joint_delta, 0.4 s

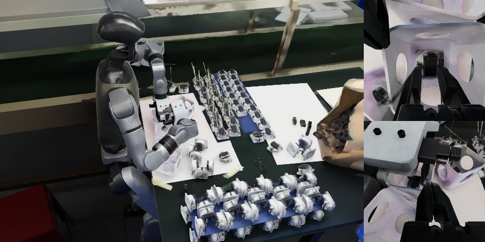R joints -23 -33 25 -17 10 21 70, 185 9 83, -16 88 -45, 98 18 2, 0. L joints -66 54 -71 -44 -66 74 -1, 149 49 31, 0 -31 -95, -100 3 -1, 22. Camera 21 -893 933, 16 71 -69, 98 -21 1

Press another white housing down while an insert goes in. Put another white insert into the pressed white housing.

R506497507501496508499500 L504493496504491505514512
